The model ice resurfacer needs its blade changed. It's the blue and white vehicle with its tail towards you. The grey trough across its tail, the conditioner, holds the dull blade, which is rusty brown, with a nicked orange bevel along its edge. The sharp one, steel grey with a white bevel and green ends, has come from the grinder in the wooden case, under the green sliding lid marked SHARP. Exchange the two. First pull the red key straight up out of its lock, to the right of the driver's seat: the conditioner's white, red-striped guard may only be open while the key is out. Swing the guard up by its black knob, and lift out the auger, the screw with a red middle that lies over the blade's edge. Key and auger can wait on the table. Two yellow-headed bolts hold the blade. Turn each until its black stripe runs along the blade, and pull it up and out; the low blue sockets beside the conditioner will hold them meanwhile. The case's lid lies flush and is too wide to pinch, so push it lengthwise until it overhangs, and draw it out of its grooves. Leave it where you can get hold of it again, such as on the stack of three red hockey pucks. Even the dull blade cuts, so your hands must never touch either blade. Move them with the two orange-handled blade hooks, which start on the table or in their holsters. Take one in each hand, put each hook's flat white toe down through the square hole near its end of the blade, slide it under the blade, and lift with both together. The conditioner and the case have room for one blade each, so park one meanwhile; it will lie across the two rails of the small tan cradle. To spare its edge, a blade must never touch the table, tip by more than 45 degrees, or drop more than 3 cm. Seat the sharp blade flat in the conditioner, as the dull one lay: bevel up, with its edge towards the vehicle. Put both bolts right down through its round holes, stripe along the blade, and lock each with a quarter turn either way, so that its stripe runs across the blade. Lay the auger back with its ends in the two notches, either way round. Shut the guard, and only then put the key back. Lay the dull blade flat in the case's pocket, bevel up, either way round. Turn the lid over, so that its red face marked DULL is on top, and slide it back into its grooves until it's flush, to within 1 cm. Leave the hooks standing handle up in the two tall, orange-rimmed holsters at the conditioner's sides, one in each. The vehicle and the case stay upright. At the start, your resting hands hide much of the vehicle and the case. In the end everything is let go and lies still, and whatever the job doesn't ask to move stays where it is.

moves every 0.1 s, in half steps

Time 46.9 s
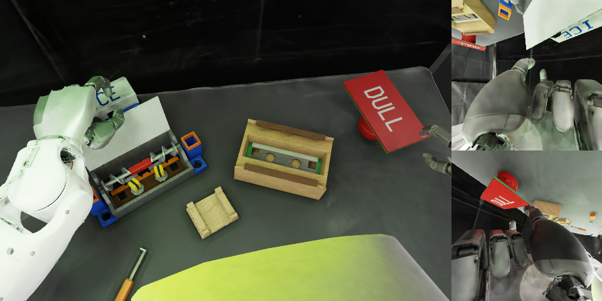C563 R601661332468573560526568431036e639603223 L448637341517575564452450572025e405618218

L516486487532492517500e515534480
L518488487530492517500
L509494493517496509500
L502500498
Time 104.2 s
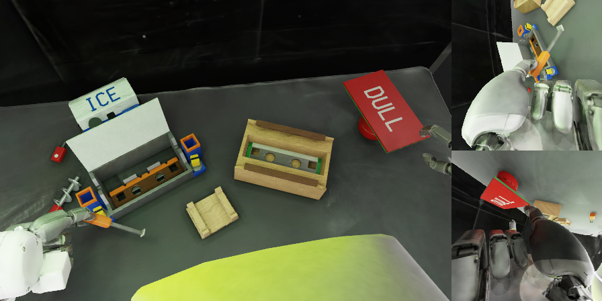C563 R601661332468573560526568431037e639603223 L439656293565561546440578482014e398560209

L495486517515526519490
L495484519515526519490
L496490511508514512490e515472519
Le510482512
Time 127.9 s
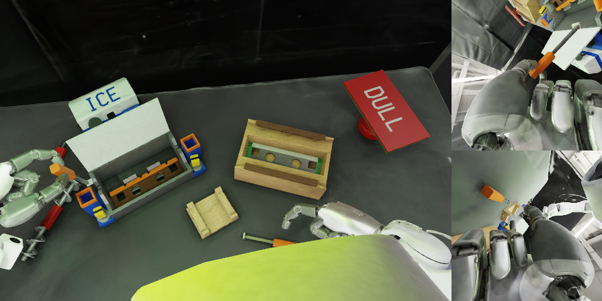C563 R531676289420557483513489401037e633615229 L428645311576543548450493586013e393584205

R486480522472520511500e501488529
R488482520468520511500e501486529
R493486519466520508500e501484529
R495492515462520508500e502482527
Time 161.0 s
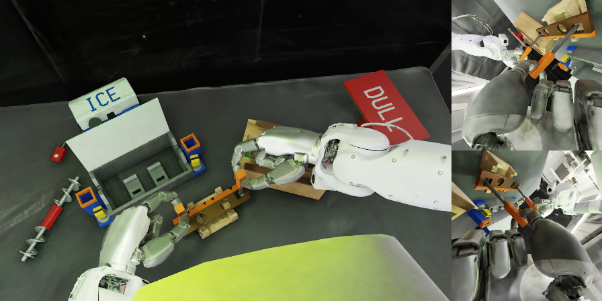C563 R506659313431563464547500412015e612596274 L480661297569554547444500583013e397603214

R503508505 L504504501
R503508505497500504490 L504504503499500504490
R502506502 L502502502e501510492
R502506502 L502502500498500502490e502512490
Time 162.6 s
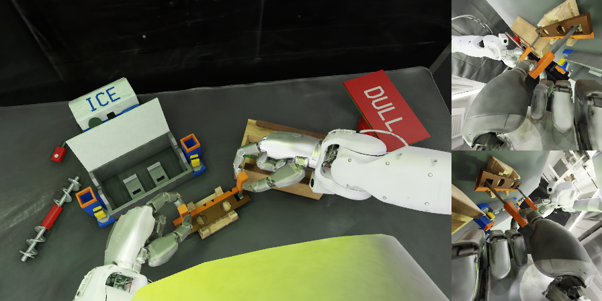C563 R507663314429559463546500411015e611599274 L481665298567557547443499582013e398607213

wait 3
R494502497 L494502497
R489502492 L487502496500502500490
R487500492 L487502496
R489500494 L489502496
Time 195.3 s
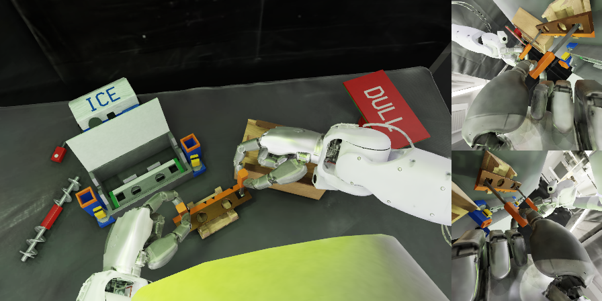C563 R507658314431563464547500412015e615609266 L480659297567552552440497580013e399611206

R487434492509500485490 L487456494507500485490
R489432492508500487490 L487452494508500487490
R494460497505500493490 L492472497505500493490e497494481
R498490500 L498494500e502504488
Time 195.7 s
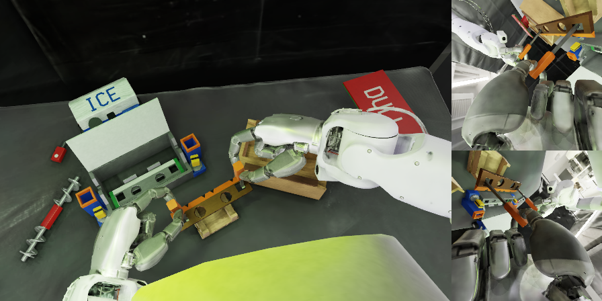C563 R505647313436569467547501412015e618604267 L478652297571545554440498580013e397608202

hold
hold
hold
R510494504500504500490 L505494509500504498490
R521490508500510500490 L510490516503510496490
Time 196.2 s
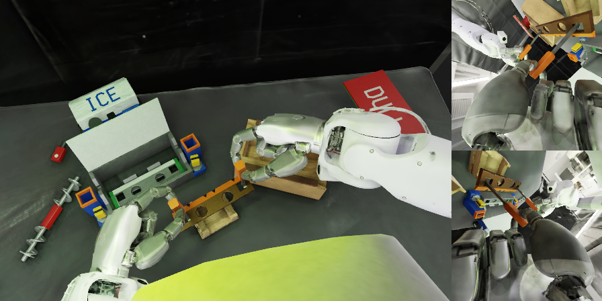C563 R506647313435569468545500410015e619603266 L479651298573544553442499581013e398609203

R524488512500512502490 L513488518503512496490
R522488512500512502490 L513488520503510496490
R523488510500512500490 L511488520503510494490
R523488510500510500490 L511488518503512494490
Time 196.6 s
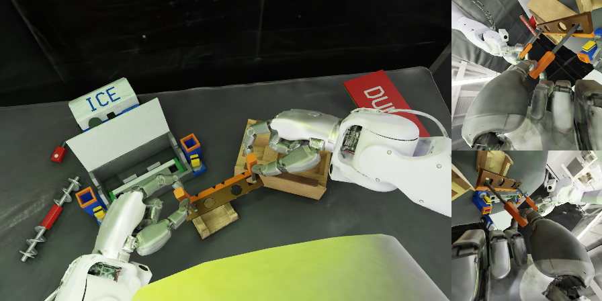C563 R511645315433569473537500407015e622602263 L482649301578541548448499586013e398610205

R517492509500508500490 L508492513501508496490
R515496507500508500490 L510496514500506500490
R519498507500510500490 L515498519500508502490
R521498510500510500490 L518498523500510502490
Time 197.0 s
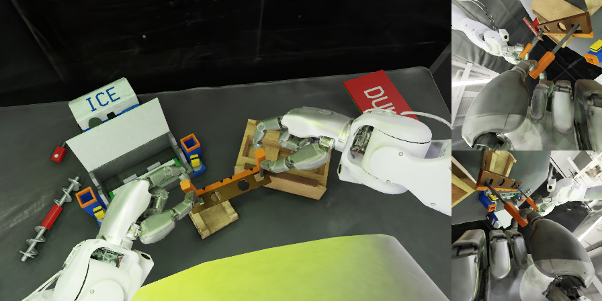C563 R515644317431569478530500405015e625600260 L485648305581541542455499589013e400612208

R521498510500510502490 L518498523500510500490
R513498506500506502490 L510498512500506500490
R513500504500506500490 L510498512500506500490
R517498507500510500490 L515498519500510500490
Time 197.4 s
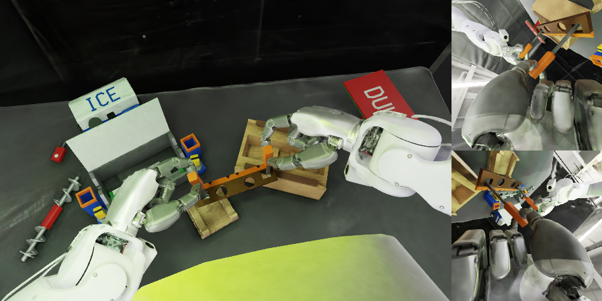C563 R518643319430569482526501403015e626599258 L487648308583541537459499591013e401614211

R521498510500512500490 L518496523500512500490
R521498510500510500490 L518496523500510502490
R513500504500506500490 L510498512
R513500504500506500490 L510498512500506500490
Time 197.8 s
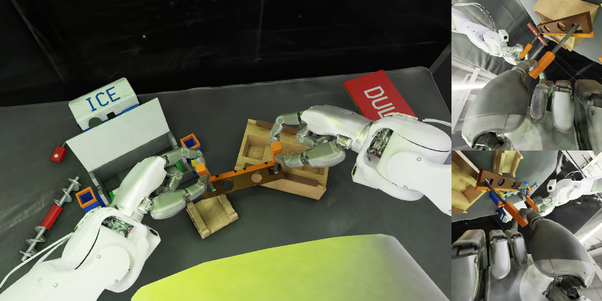C563 R522643320429569487519500402015e628598256 L491648312585542531466499594013e403617215

R517500507500510500490 L515500519500510500490
R519498509500512500490 L519498521500510500490
R519498509500510502490 L519498521500510502490
R521500510500510502490 L521496522500510502490
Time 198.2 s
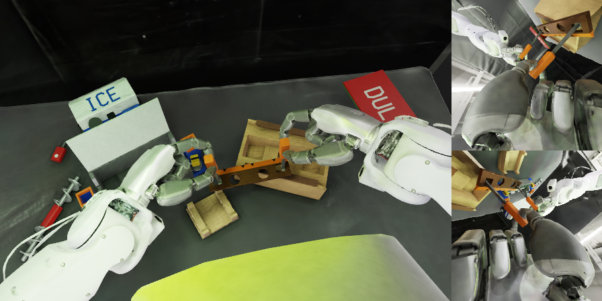C563 R526643322428569492511500401015e630597254 L494648317587543524474499596013e405619220

R519500507500510500490 L521496522500510500490
R517498507500510500490 L517498517500508500490
R517498507500508500490 L515498517500508500490
R517500507500510500490 L517498519500510500490
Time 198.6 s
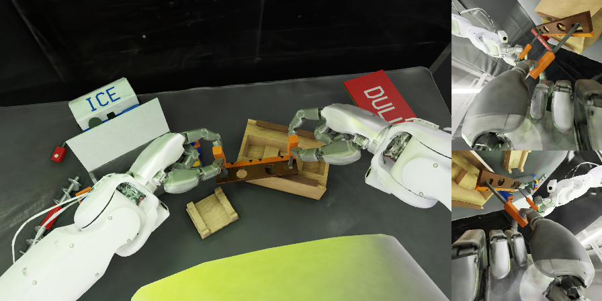C563 R530643324427569498504500400015e632596252 L498648320588544518480499598013e408620225

R519500509500510500490 L519498519500510502490
R519498507500510500490 L521498520500510502490
R519498509500512500490 L521498522500510500490
R519500509500510500490 L521498522500510500490
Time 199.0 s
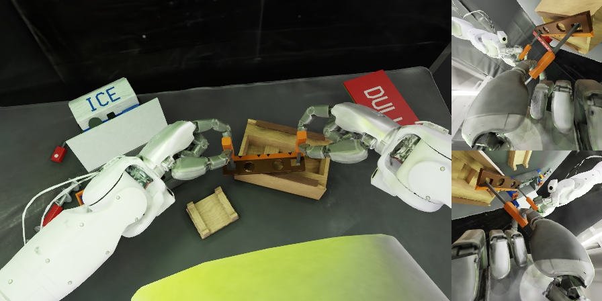C563 R534643326428569503496500400015e633595250 L502648325589545511488499599013e412621231

R515500507500508500490 L517496517500510500490
R515498507500510502490 L517496517500510500490
R517498507500510502490 L519498519500510500490
R519500507500510500490 L521498520502510500490
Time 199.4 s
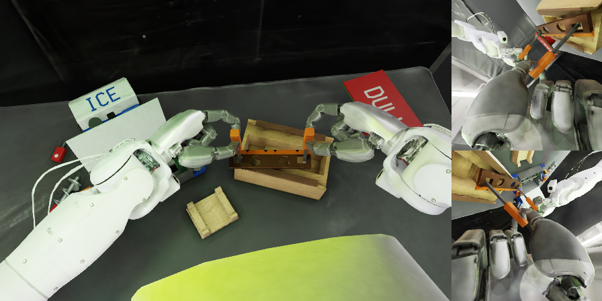C563 R538643328428569508489500401015e634594248 L506648329589545505495499600013e416622237

R517500509500510500490 L519498519500510500490
R515500507500508500490 L517498517500510500490
R515498507500508500490 L516498515500508500490
R513498506500508500490 L516498515500506500490
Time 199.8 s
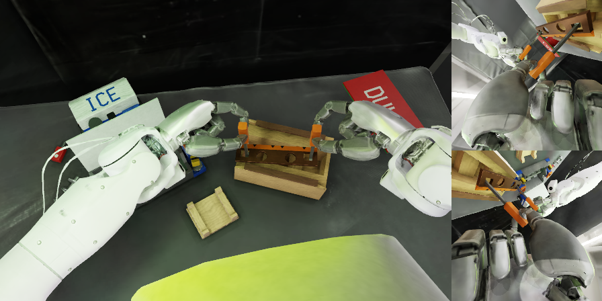C563 R541643329428569513482500402015e634594247 L509648332589546499502499600013e421621242

R511500506500506500490 L514498514500506500490
R506500503 L507498507
R506500503500504500490 L507500505500504500490
R510502504500506500490 L509502508
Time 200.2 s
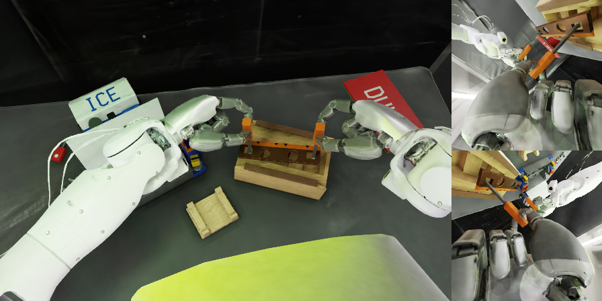C563 R543644330429569515479500402015e635593246 L511648334589546496505499600013e423621245

R510504504 L509500508500504500490
R508504503500504500490 L507502507500506500490
R508502503 L509502508
R508502503500504500490 L507502507500504498490
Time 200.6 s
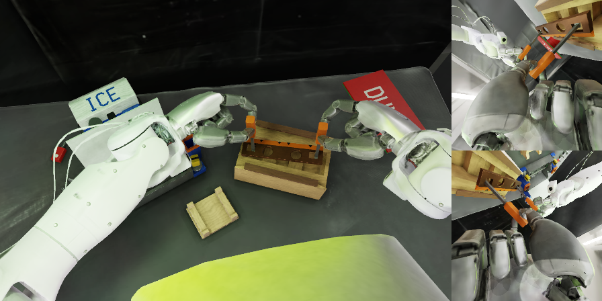C563 R544644331429569517477500403015e635593246 L513649336589546494508499600013e426621247

R506502503 L505500507
R506502503500504500490 L505500505
R506502503 L506500503500502500490
R504502501500504500490 L505502505
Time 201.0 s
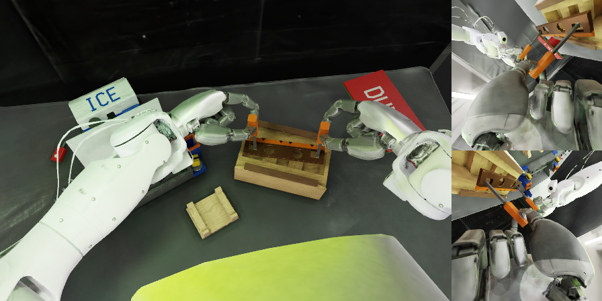C563 R545645331430569519474500403015e635593246 L514649337589545492510499600013e428621249

R504502501 L505500505500504500490
R504502503 L505500505
R504502503500502500490 L505500505
R506502503 L503500505500502500490
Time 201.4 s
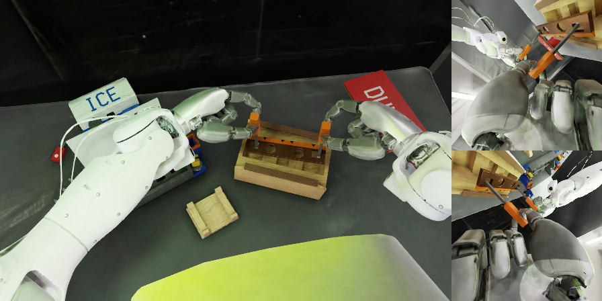C563 R546645332430569520473500404015e635593246 L515650338589545490511499599013e430621250

R506502503500502500490 L503500505
R506502503500504500490 L505500505500502500490
R506502503 L506500503500504500490
R506502501 L503500505
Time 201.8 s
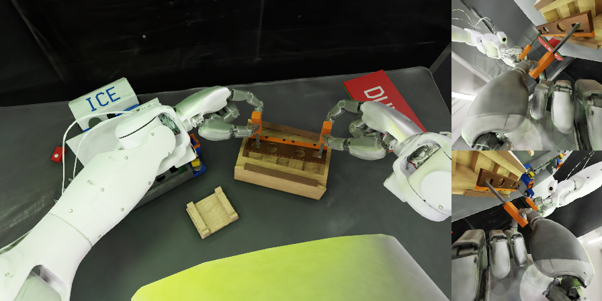C563 R547646332431569521471500404015e635593246 L516650339588546489513499599013e431621251

L502500502
hold
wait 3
R502506502500502502490 L500506502
R503512505 L500512500500496500490
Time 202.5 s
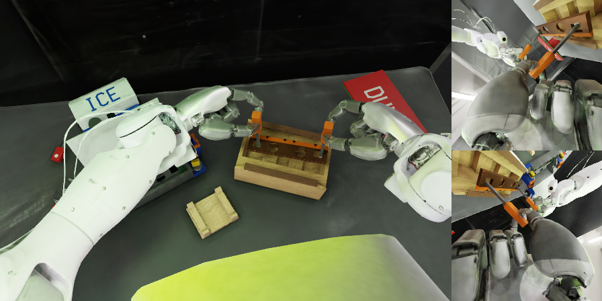C563 R547647332430568521470500404015e635594245 L516651339588546489513499599013e432621252

R502520500501500504490 L504516499502498502490
R502524498503500507490 L504518499501500506490
R505524497501500506490 L506516499501500506490
R504520499501500506490 L506514499503500505490
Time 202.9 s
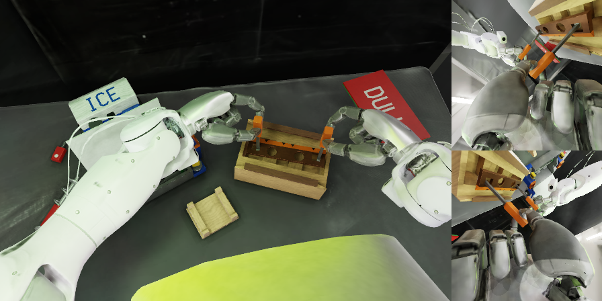C563 R548651332427565522470500404015e635595246 L517655339587549490512498599013e432621252

R504520499 L504512499503500505490
R500512498500500502490 L502508500
R500510500499500504490 L502506500
R502514500 L504508499499500504490
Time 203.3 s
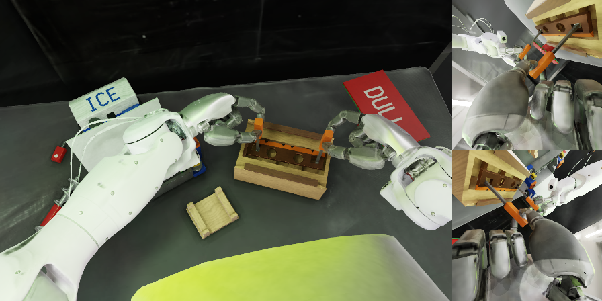C563 R549654332426563522470499405015e634596246 L517657339585551491512498599013e433621252

R502514498501500504490 L504510499
R502512498 L504508501502500502490
R500512498 L504508499
R500510500502500502490 L502506498502500502490
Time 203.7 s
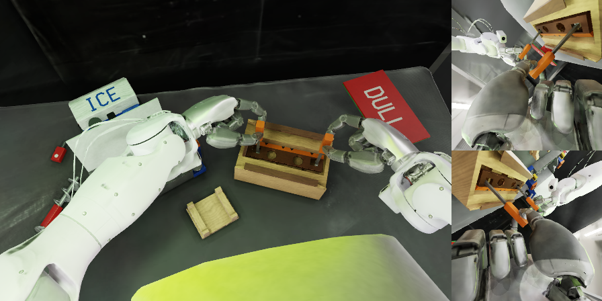C563 R550657332425561523470499405015e634597246 L518659339584553491512497599013e433622252

R500508500 L502506500
R500508498500500502490 L502506500500500502490
R500508498 L502504498
R500508500502500502490 L502504500502500502490
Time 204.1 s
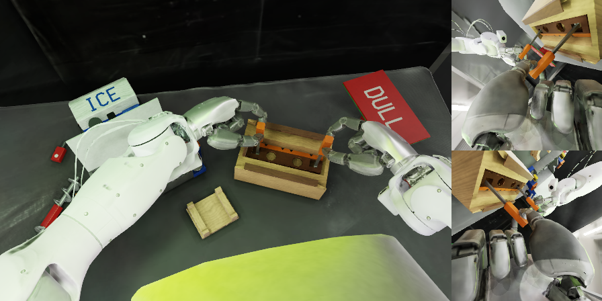C563 R550659332424560523470499405015e634598246 L518660339584554491512497599013e434622252

R500506500 L502504500
R500504500 L502502500
R500504500 L502504500
R500506500 L500506500
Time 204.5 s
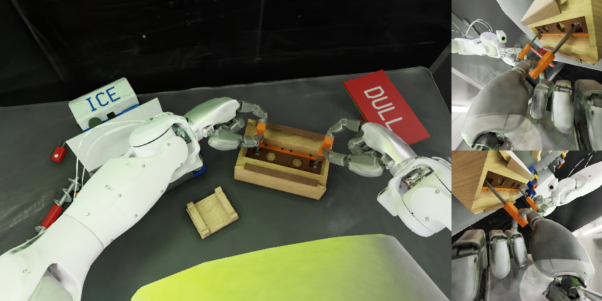C563 R550660332423560524470499405015e634599246 L519661339583555491512497599013e434622252

R500508500 L500506500
R498506500 L500506500
R498504500 L502506498
R498506500 L502506500
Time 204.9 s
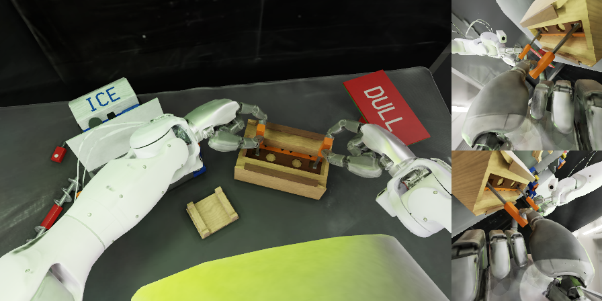C563 R550661332423560524470499405015e633599247 L519662339583555492512497599013e435622252

R498506500 L500506500
R500506500 L500506500
R500504500 L500504500
hold
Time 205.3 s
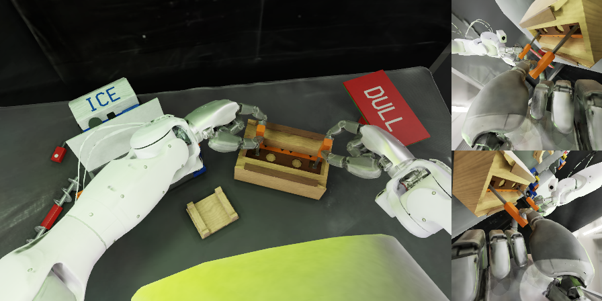C563 R550662332423560524470499405015e633600247 L519663339583555492512497599013e435623252

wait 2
R492500501500498500490 L498500502
R485500504498496500490 L493500503
R487502504 L491498503
R489500504 L489498502
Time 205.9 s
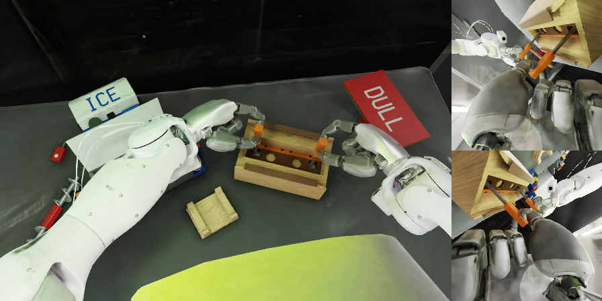C563 R548662332423560522472499404015e632601248 L518663339583555491512497599013e435622252

R494498501 L494498501
R500496500 L498496502
R500492500 L500492502
R498488500 L500488500
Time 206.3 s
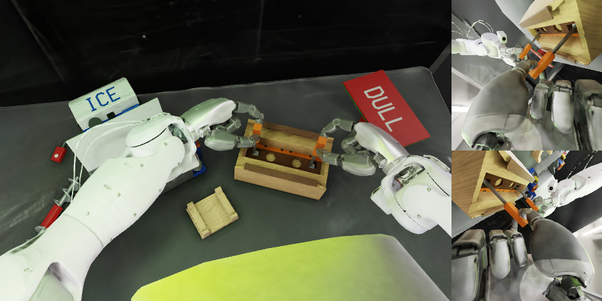C563 R548661333423560522471499404015e632600248 L517662339583555491512497599013e434622252

R498480500 L500480500
R498474498 L500476502
R500444498 L500444502
R502414498 L500414500
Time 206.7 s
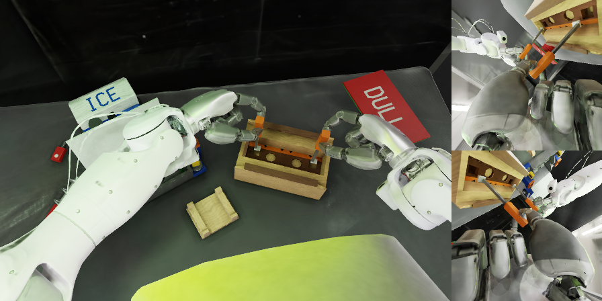C563 R547652332423560522472499404015e634597247 L517652339583555491512497599013e431620252

R497438508500496500490 L498446502
R487472514500494500490 L498488502
R486484514500492500490
R488486512500492500490
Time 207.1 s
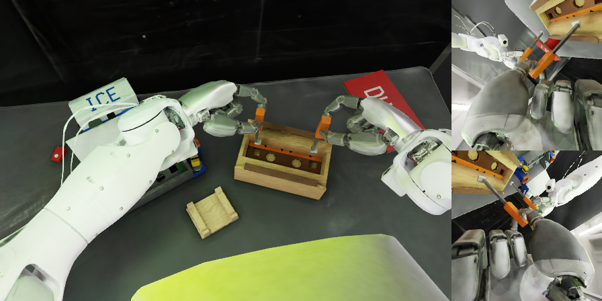C563 R545645335422560518476499403015e634595247 L517648339583555491512497599013e430618252

R490486511500494500490
R490488511498494500490
R492490509
R493490507500496502490
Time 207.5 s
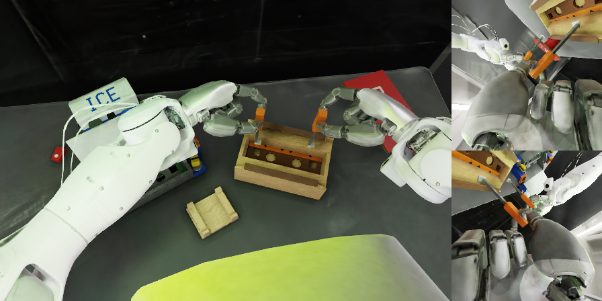C563 R544642337422560515479498402015e633595249 L517648339583555491512497599013e430618252

R493492507500496502490
R493492507500496500490
R493492507500496500490
R493492505500496500490
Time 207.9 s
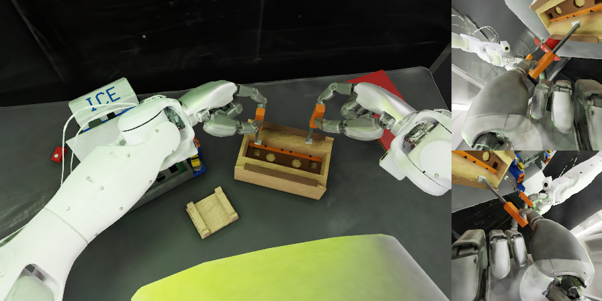C563 R542641338421560513483498402015e632596250 L517648339583555491512497599013e430618252

R495494505
R495494505500496500490
R495494503
R495494503
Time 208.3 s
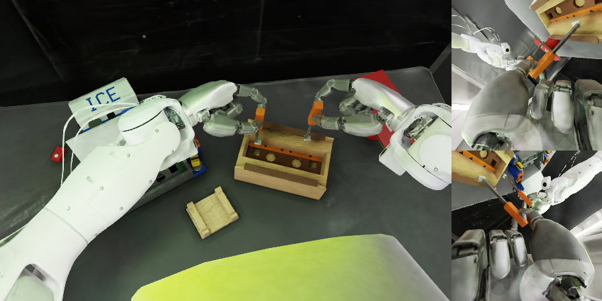C563 R541640339421560511485498401015e632596251 L517648339583555491512497599013e430618252

R495496503500498500490
R497496504
R497496504500498500490
R495496503498496500490
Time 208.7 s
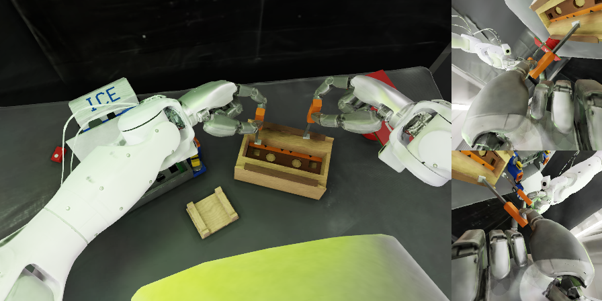C563 R541639340421560510486498401015e631596252 L517648339583555491512497599013e430618252

R495494503
R495494503
R497496504500498502490
R497496504
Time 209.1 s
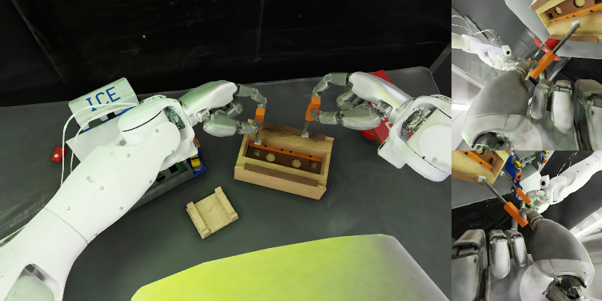C563 R540638341420560508488497401015e631596253 L517648339583555491512497599013e430618252

R495496503
R498498502
hold
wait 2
L500500498e498502498
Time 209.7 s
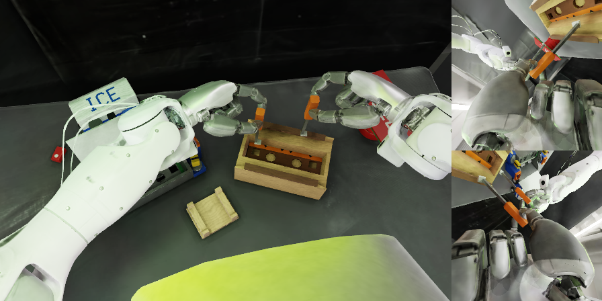C563 R539638341420560508488497401015e631597253 L517648339583555491512497599013e429618252

L499498496499498496490e499510492
L497496491497496491490e496520485
L494494489496496489490e498528477
L486492487496494487490e497536469
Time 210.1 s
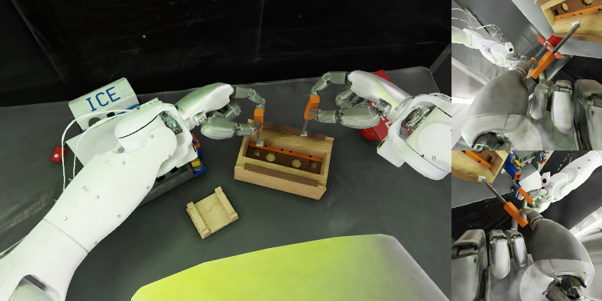C563 R539638341420560508488497401015e631597253 L516646338587548493509498600013e429623248

L478492488496490485490e494542461
L465492490497486483490e494544452
L451494490497484483490e493546444
L435496489496480487490e495546436
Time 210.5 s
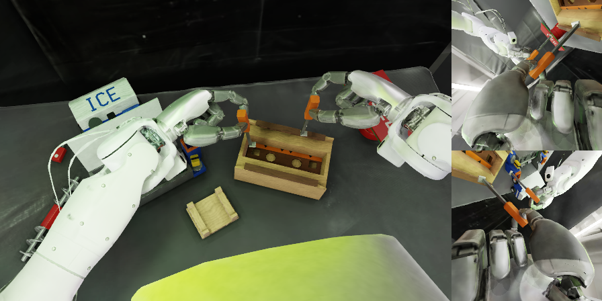C563 R539638341420560508488497401015e631597253 L509643336592538500500499600013e428631239

L421500489496478489490e494544430
L405506486497476491490e495540424
L392510482497472495490e494534418
L378514475496470499490e492528414
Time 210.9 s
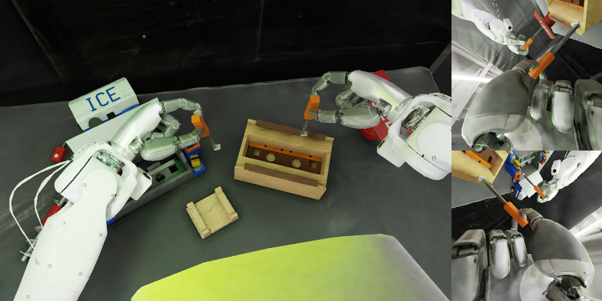C563 R539638341420560508488497401014e631597253 L485643333593532520478502598013e426640221

L373518470497470504490e494522414
L370520464497470508490e494514416
L372520456494470511490e494508416
L376518451494472513490e495502420
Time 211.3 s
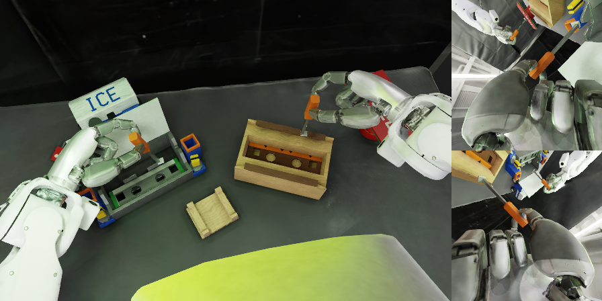C563 R539638341420560508488497401014e631597253 L457647325583539539456503590013e425643203

L385514448495474515490e496496426
L395510450495478517490e495492434
L409508452493480517490e495490444
L424504457495484515490e496488451
